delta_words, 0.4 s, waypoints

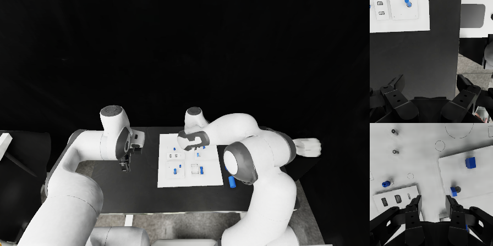R 60 992 653, 0 100 2, 98 0 -18, 40. L -234 786 438, -1 100 -2, 1 -2 -100, 85. Camera 1093, 2 76 65, 100 -2 0

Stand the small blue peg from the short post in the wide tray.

R left 107 down 16 away 38 tipnear 1 cw 32 open 1
